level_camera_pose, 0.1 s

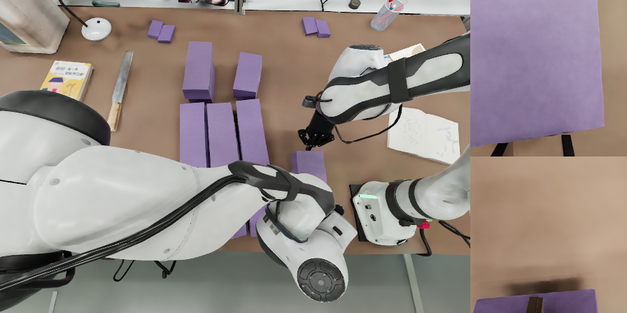R 289 637 215, -4 91 -40, 100 0 -8, 0. L 281 633 -53, 42 89 17, 91 -42 -7, 39. Camera 695, 1 96 28, 100 -1 0
R572659304496591460600500492000 L570658237542589517591458493039

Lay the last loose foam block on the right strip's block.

R573657300497590457600499493000 L567657240540590518592460494040
